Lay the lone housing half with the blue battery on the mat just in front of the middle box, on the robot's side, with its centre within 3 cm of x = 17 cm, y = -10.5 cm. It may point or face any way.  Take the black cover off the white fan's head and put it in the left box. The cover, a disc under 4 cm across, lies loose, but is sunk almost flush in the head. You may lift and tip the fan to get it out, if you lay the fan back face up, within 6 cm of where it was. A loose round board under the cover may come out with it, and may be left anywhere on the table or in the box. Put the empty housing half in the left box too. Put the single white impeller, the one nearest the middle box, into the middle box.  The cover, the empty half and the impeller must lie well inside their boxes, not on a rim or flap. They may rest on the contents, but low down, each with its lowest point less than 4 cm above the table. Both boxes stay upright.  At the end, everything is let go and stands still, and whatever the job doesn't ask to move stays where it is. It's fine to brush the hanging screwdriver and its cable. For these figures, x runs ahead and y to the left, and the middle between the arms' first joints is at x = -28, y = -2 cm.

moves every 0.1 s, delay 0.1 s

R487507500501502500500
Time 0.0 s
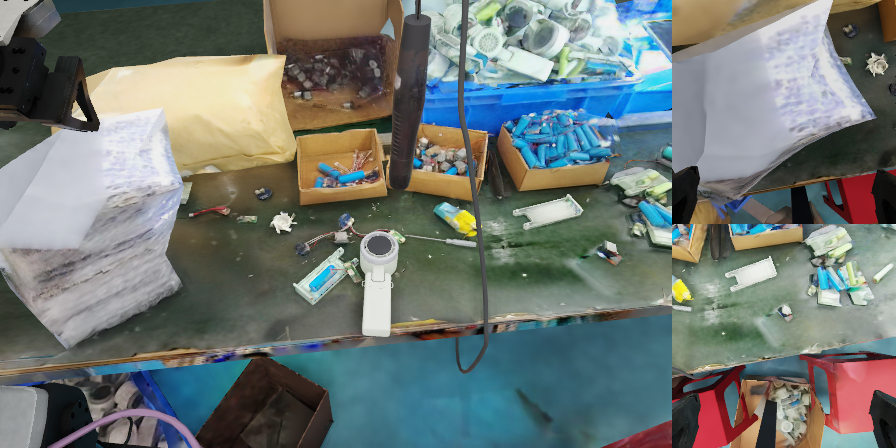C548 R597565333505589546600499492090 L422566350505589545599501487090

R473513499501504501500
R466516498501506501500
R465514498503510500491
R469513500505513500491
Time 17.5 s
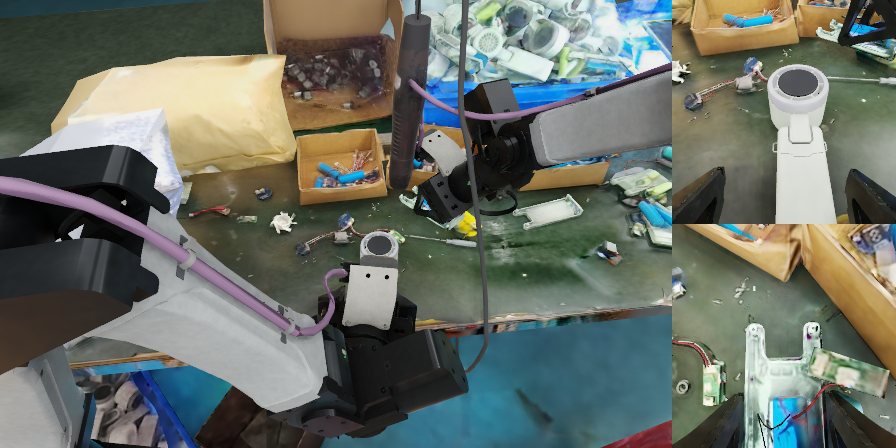C548 R532632378459583539577507564042 L507624332511539591599503487062

R493505511503500503490 L502496501505498500500
R494503511503500503490 L500495501505497500500
R494503511503500503490 L500496501504498501500
R494504511503500503490 L500496501504498502500
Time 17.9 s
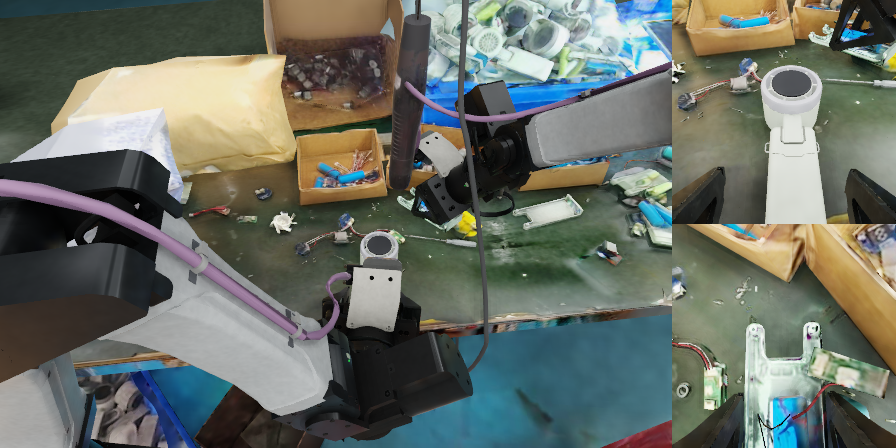C548 R531633378460583539577507564042 L508624331511538592599502487062

R494504511503500503490 L500496501504498502500
R495503509502499502490 L500497501503498502500
R496499507 L498498501502499501500
R497497504 L498500501
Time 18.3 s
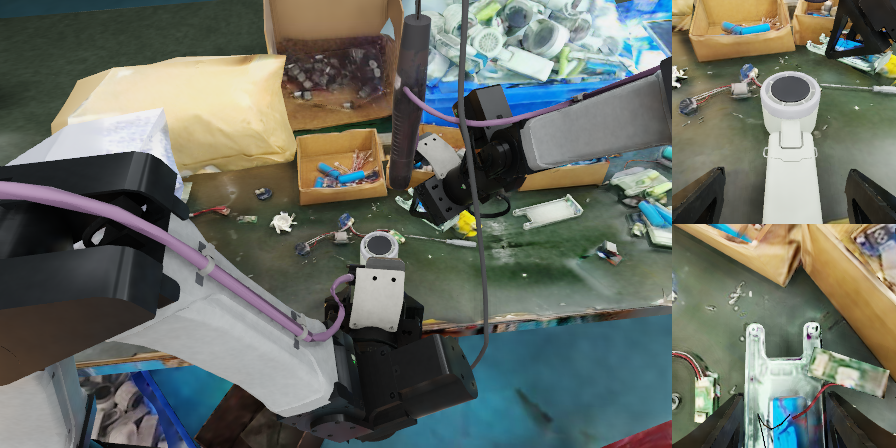C548 R531634380459582540577507563042 L508623332510536593599503488062

R497497502 L498501500
R498500499 L498501500
R499501498 L498501500
R500501498 L499502500
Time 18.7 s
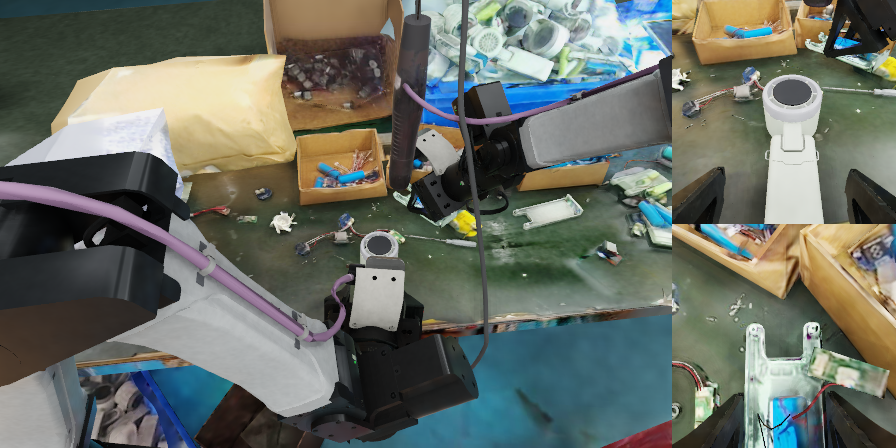C548 R530633381458581541577507564042 L508622332509535593599503489062

L499502500
L499501500
R501501499 L499501500
hold
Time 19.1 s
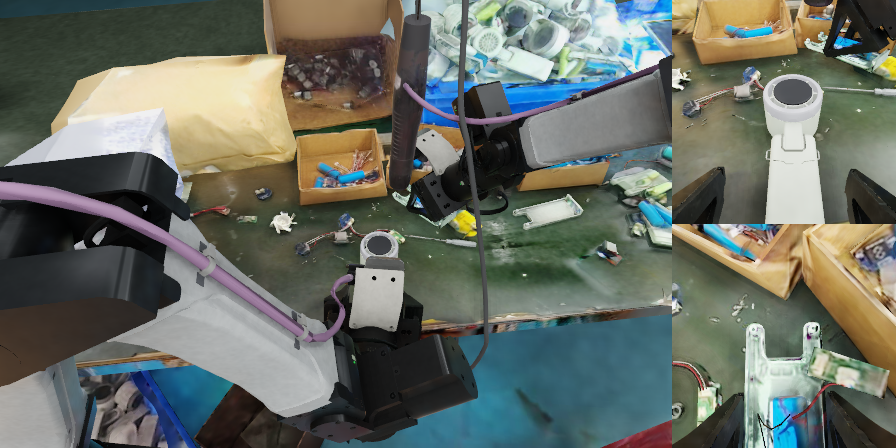C548 R530633381457581541576508564042 L508623332509535593599503489062

hold
hold
R501501499
R501501499
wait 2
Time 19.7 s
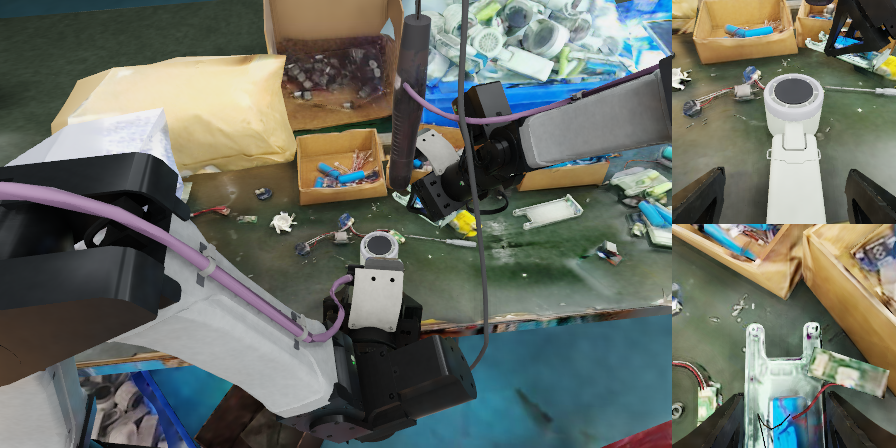C548 R530633381458581541576508564042 L508623332509535593599503489062

hold
hold
hold
R498505501 L503513507
R496510503 L506526514
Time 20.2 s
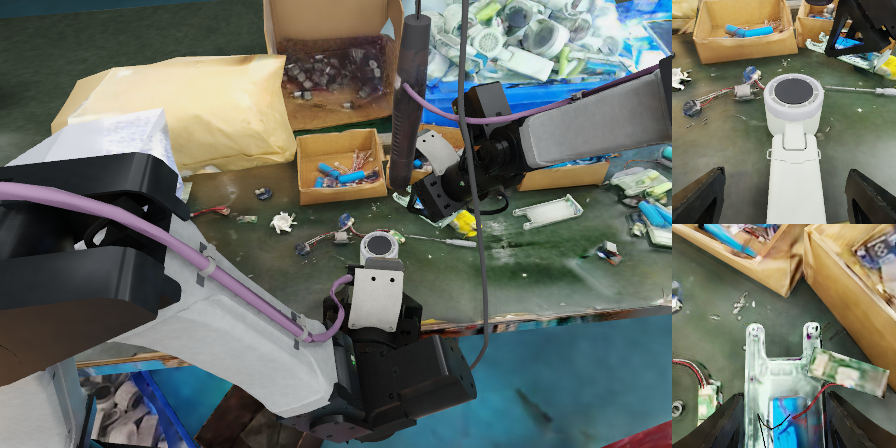C548 R530634381458581540576508564042 L508623332510535593599503489062

R495510503 L507529514
R494510505 L505527511
R492507508 L506519506
R491505510504501501490 L506516502
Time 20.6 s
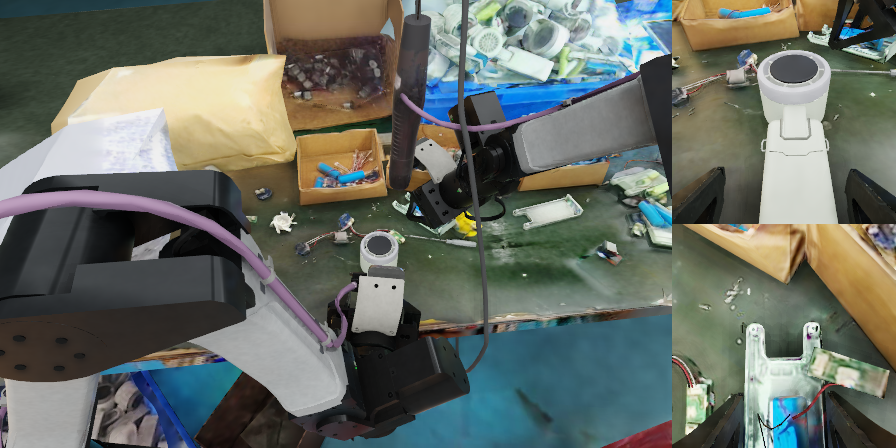C548 R530638381458583538576509564042 L508631335509535593599505489062

R492506510504501501490 L504518502
R494505508503501501490 L502513502
R496505507 L502507502
R497503506 L501503502500499499494
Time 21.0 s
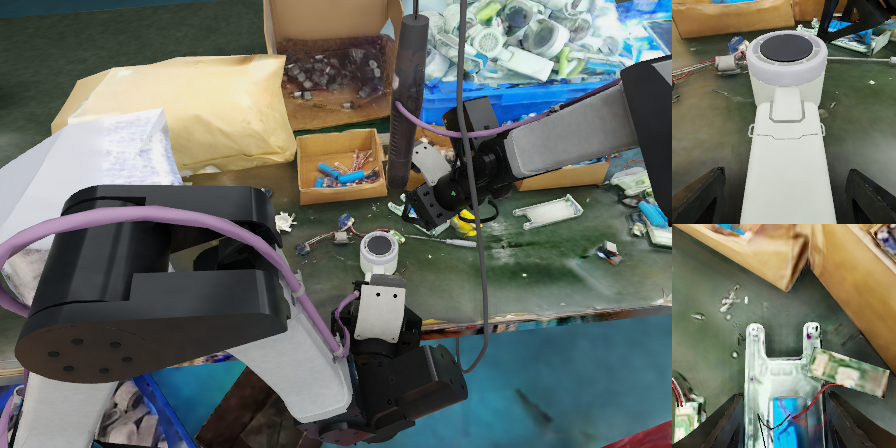C548 R528641382458582539576508565042 L509636335510535593599504488062

R497501504 L501503502500499500494
R498501503 L501503502
R498500503 L500503502
R498500503 L501501502
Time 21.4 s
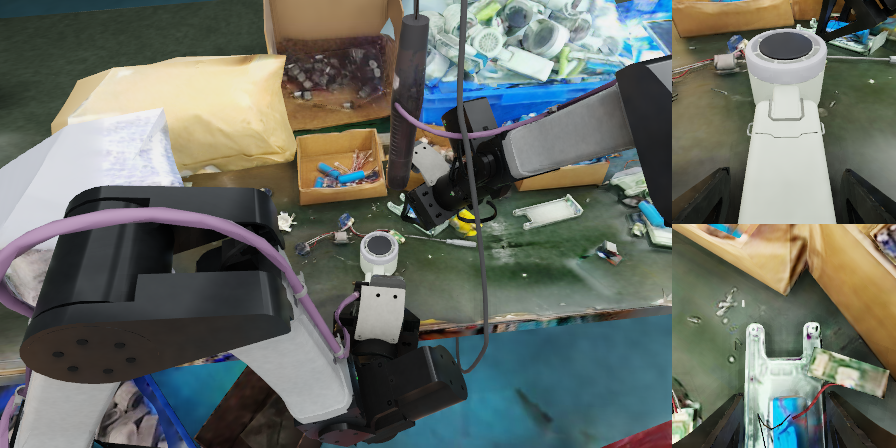C548 R528641383458582539576508565042 L509636335510535593599504488057

R498501503 L501500502
R498500502 L501499501500500499460
R499500502 L500500500500500500460
L500501500500500500461
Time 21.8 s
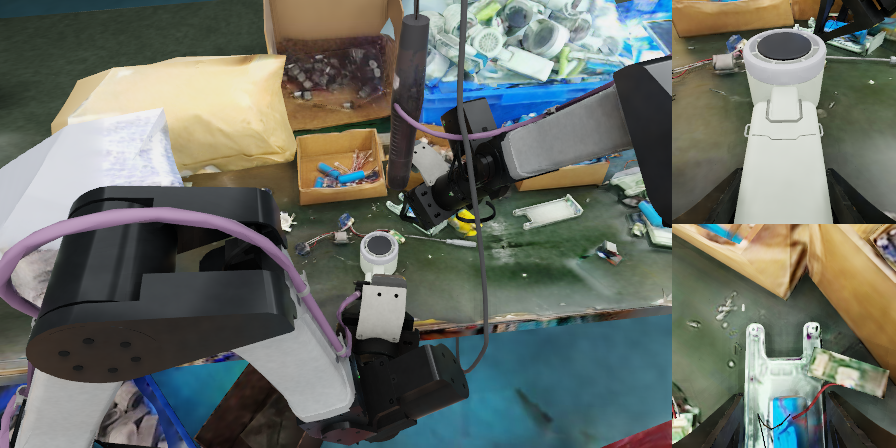C548 R527641384457581540576508565042 L510636335510535593599504488038

L499501500500500500463
L500501500500500500463
L500501500500500500463
L500490500
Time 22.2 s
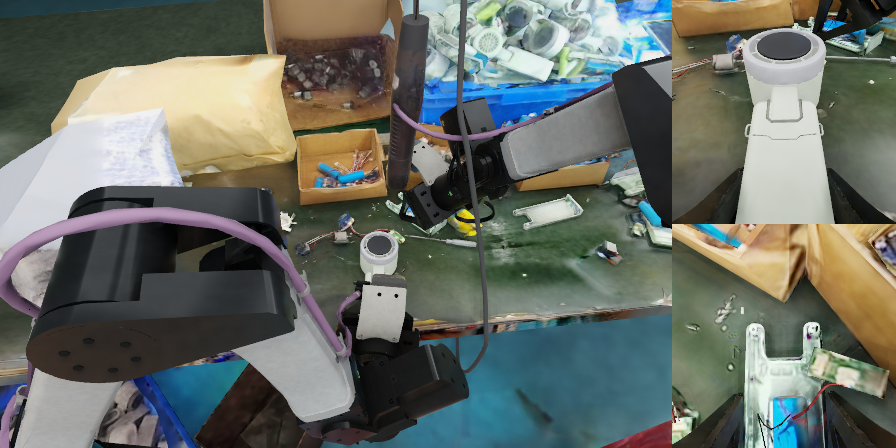C548 R527641384457581541576508564042 L510636335510535593599504488038

L499482500
L500475500
L500473500
L501471501
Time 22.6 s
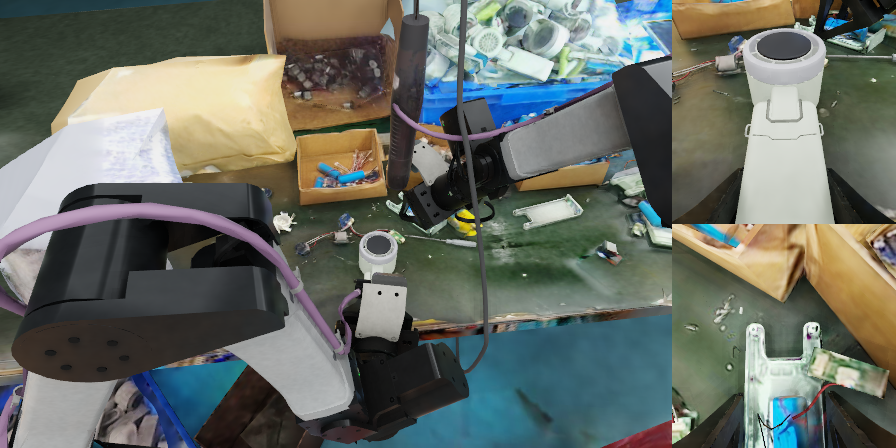C548 R527641384458581541576508564042 L509635335509536593599506488038

L502472501501499497490
L502473501501499496490
L503473501502499496490
L505473502502499495490
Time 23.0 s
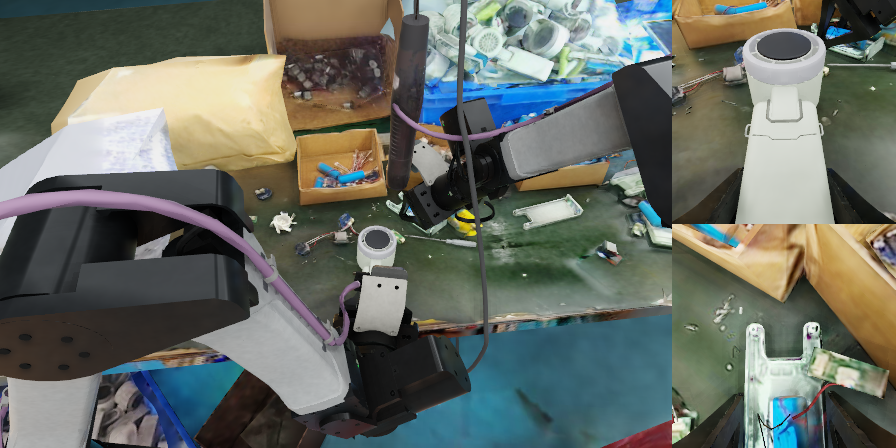C548 R527641384458581541576508564042 L508631335509537592599508488038

L505473502502499495490
L505472502502499494490
L505474502502499494490
L505477502502499494490
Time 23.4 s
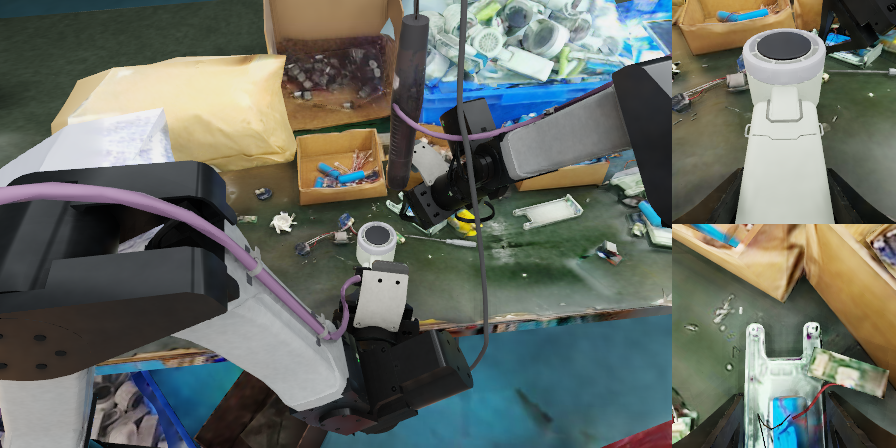C548 R527641384458581541576508564042 L508629335508537592599509488038

L505480502502499494490
L505481502502499494490
L505481502502499494490
L505482502502499494490
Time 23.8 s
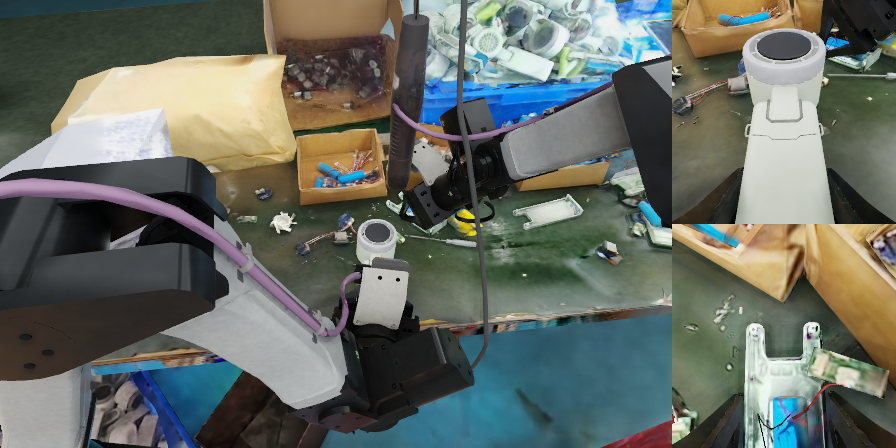C548 R527641384458581541576508564042 L509627335509537592599508488038

L504488501502499496490
L501495501
hold
hold
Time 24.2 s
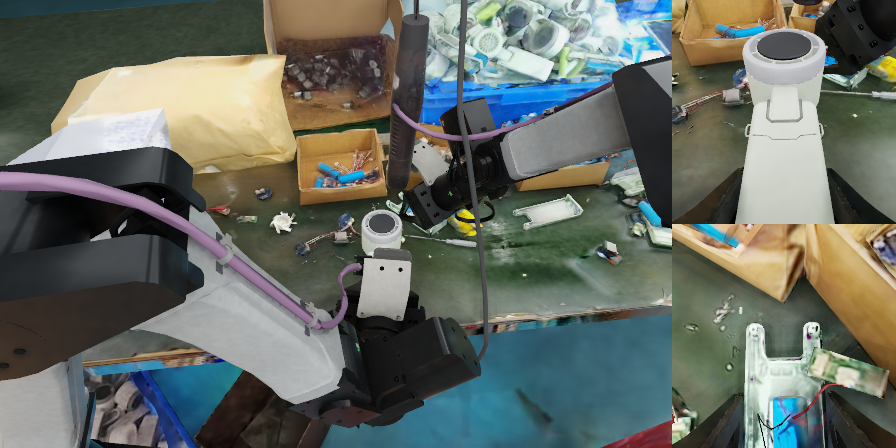C548 R527641384458581541576508564042 L510624335510536593599503488038

hold
hold
hold
hold
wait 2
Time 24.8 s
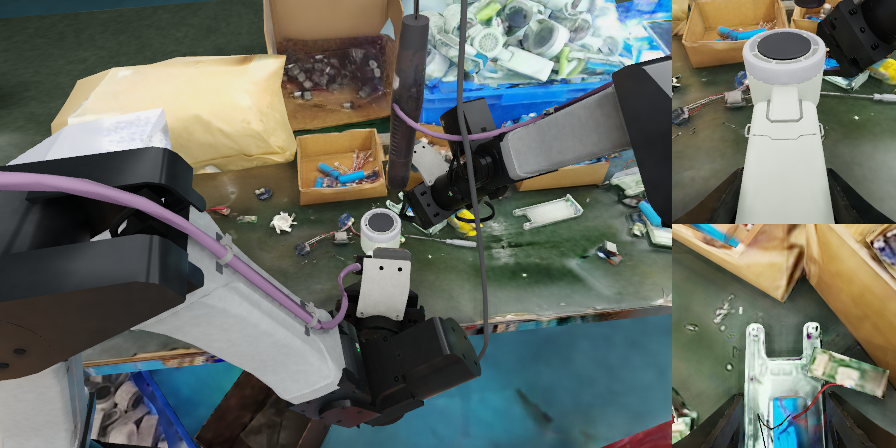C548 R527641384458581541576508564042 L510623335510535593599503489038

hold
hold
R500501499 L492496511500502504490
L484490522499504507490
R500502499 L481488525499505508490
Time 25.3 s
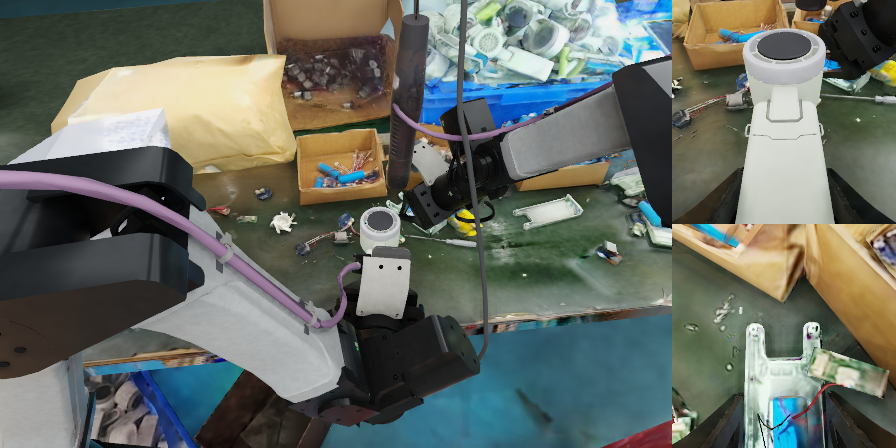C548 R527641384458581541576508564042 L508623337508535593599505489038

R500502499500500500514 L485482528498508509490
R500502499500500500510 L494480529498511509490
R500502499500500500509 L495482530497512510490
R500502499 L496483534497513512490
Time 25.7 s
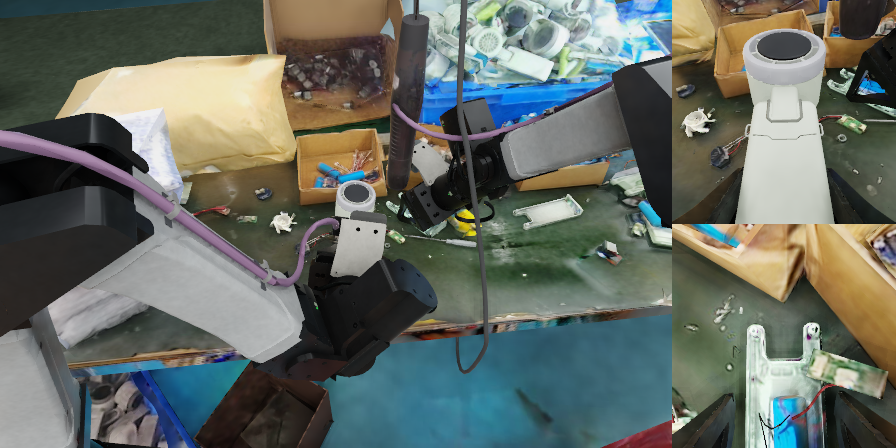C548 R527641384458581541576508564052 L500618348505535593598516489038

R500502499 L500485534497515512490
L504486534498516512490
R502495498 L509485536499517511490
R504488496 L514482539499517510490
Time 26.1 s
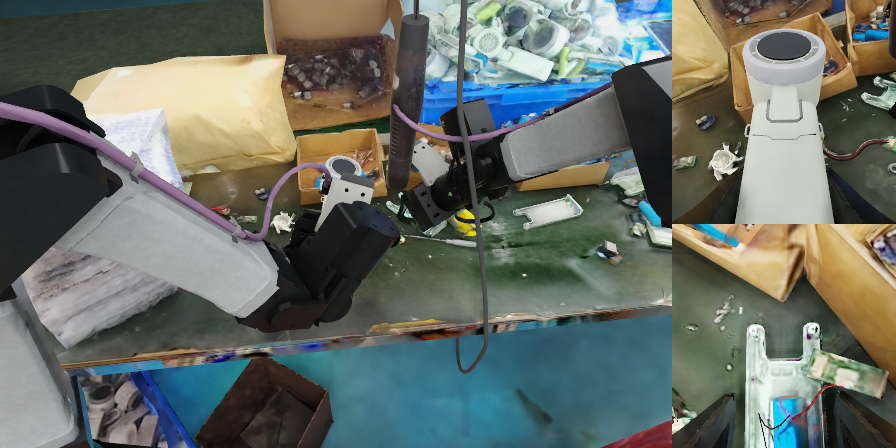C548 R527641384458581541576507564052 L494616360504539592594530483038

R505482494 L518480541500517508490
R512474491 L516484542500516509490
R519466489 L511492541498516511490
R521463490 L508499536497515511490
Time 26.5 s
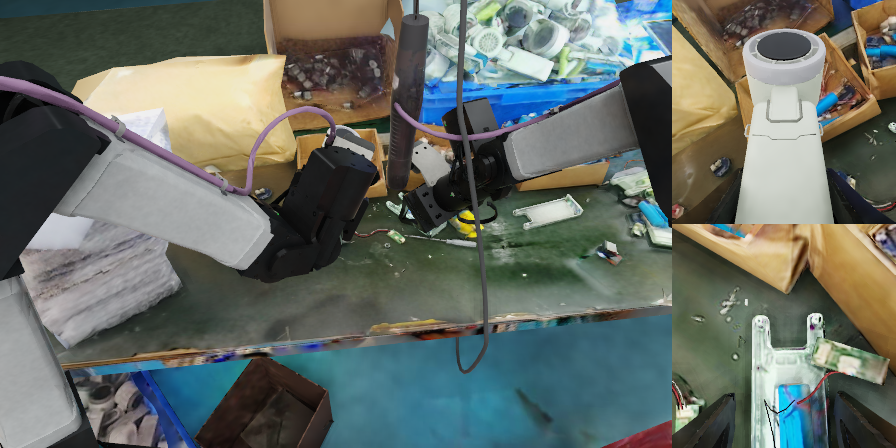C548 R528639382458582540576508564052 L494611374506540592589540477038

R520464494501504501500 L504501536495514513490
R517468495500507501500 L502502536494513514490
R513473495499509501500 L503502533494512513490
R512474496498515500500 L499503533493511513490
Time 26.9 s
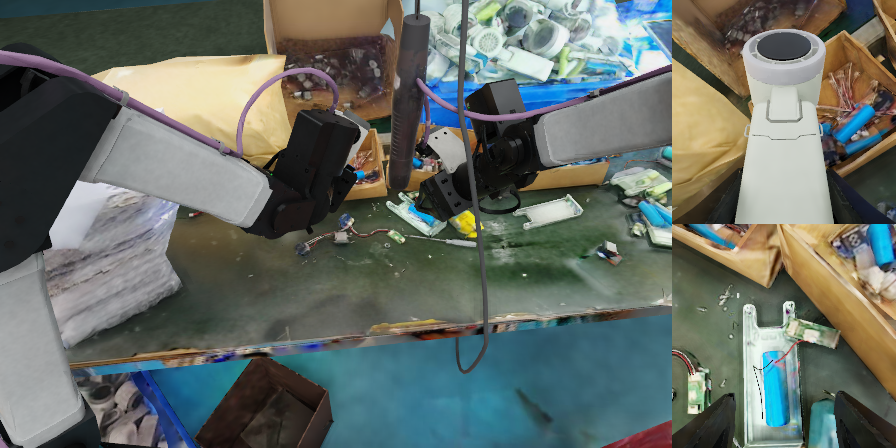C548 R534631380460581542579508561052 L490610387504544590581551471038

R513472498498520499500 L496505533492511513490
R511475499498518499500 L500505525494510509490
R510473499498520499500 L506505514496520525490
R512471500498523500500 L513505503498531541490
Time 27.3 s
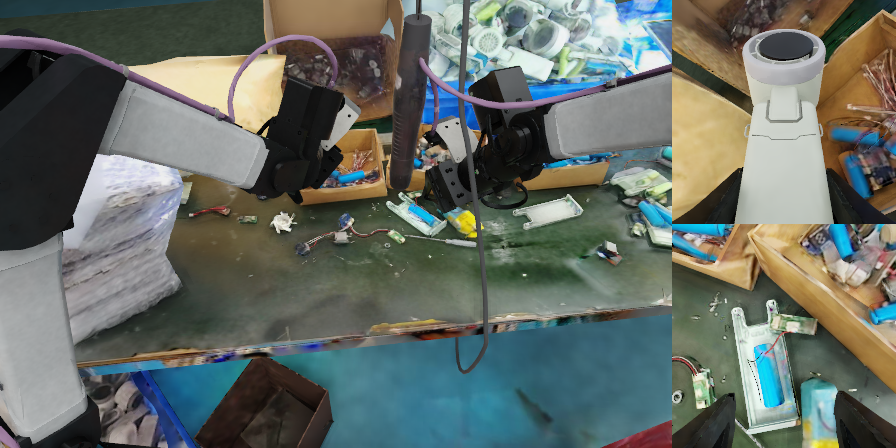C548 R537627379467582546587509548052 L484611397499549587571561466038

R513467502498527499500 L516503501499540555490
R514460504500529500500 L517500501500544561490
R514458506501530500500 L517499502501546565490
R516459505501530499500 L517498502501546566490
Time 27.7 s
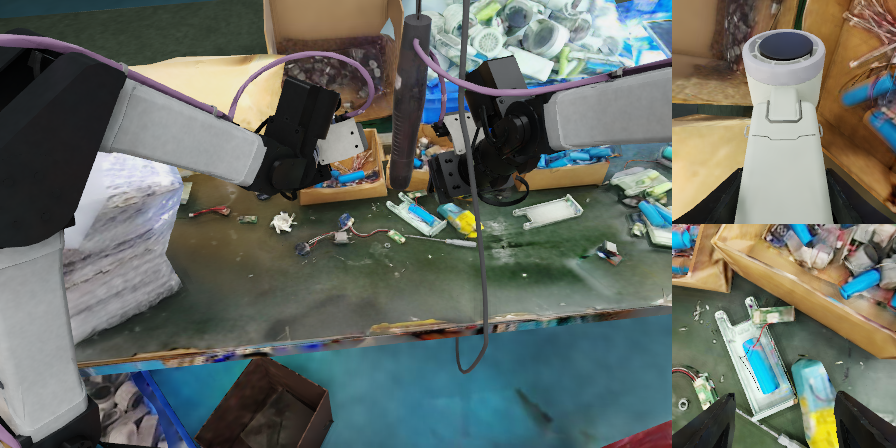C548 R539623378478585548596510526052 L483613397499551586518585450038

R519464504500531499500 L517498502501547567490
R521468502499531499500 L517498502501547567490
R523473500499531499504 L517498502501536548490
R524476499499531498500 L517497502501525528490
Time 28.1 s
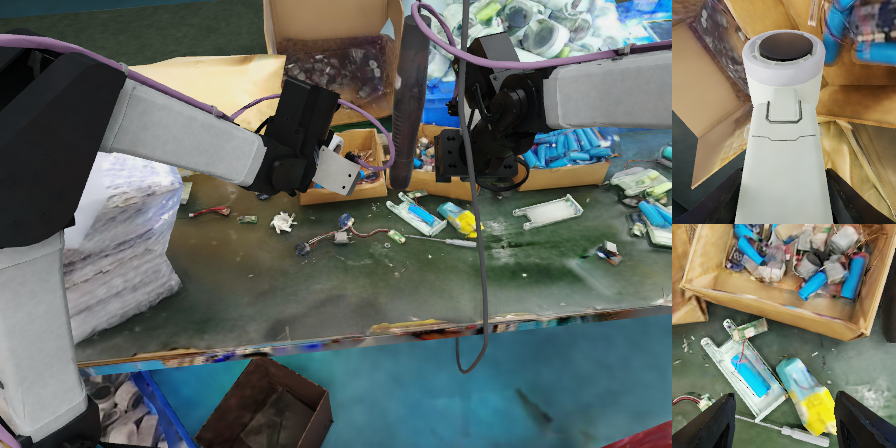C548 R543616380493586550600509499052 L483613397499552586445571457038

R529482498502530497505 L516499501500516513490
R533487498504530495500 L515502500499511505490
R539496496505530494500 L514502500499509501490
R544502496506530493500 L514503499498508499490
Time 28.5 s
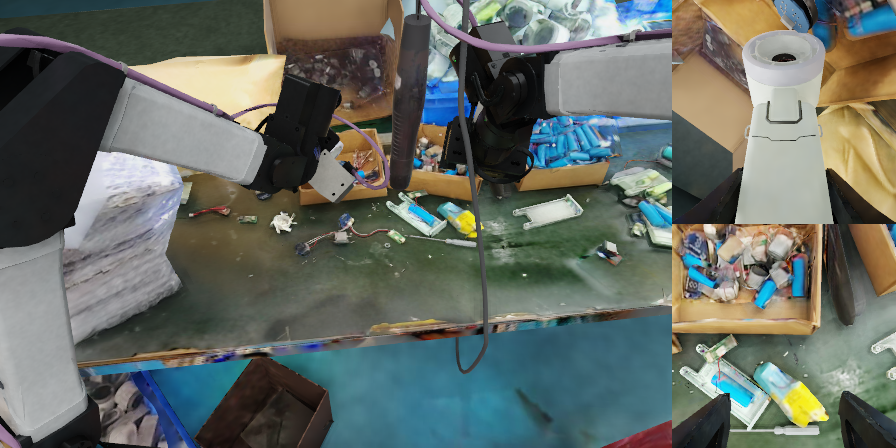C548 R549614380507586550596508472057 L483611397500550586428560465038

R547509495506531493500 L513503499498495478490
R548510498508531493500 L511503499497483457490
R546508502509531493505 L509503500497472441490
R543510503509531492505 L507501500497465432490
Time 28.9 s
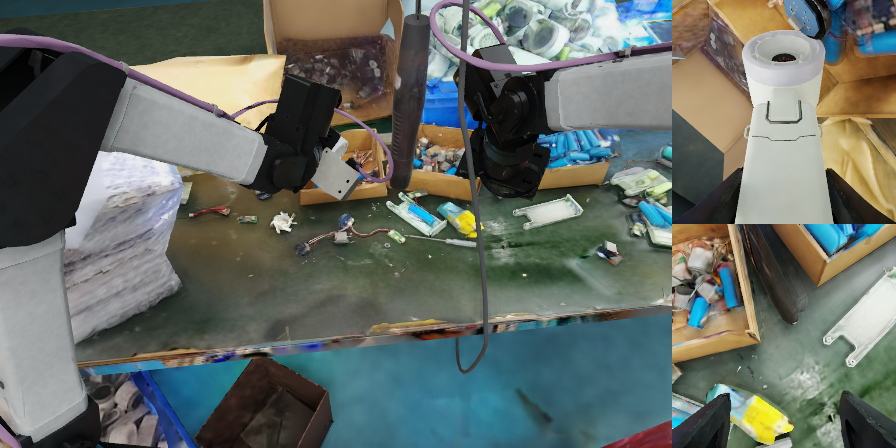C548 R560618377525584548586504449058 L485612397503551586442571460038

R536510502507531493500 L506500501497462427490
R532508500505531493500 L505498501497460425490
R528502500504531493500 L505496501498458423490
R525495502504531493500 L505496501498458423490
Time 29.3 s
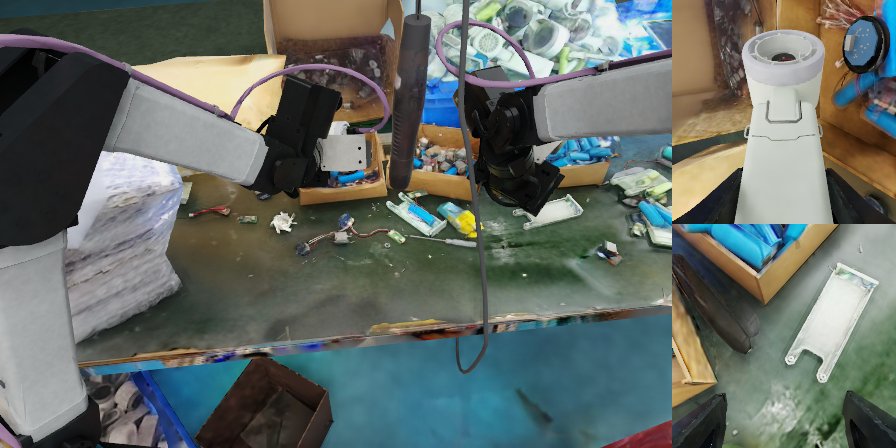C548 R568624377541581542569503427061 L486613397504552585511584447038

R523493499503531493500 L506481498498466437490
R523494495501530492500 L507467494499474452490
R522495491500524492500 L508463493500483467490
R521495489499520492500 L512460481504488473490
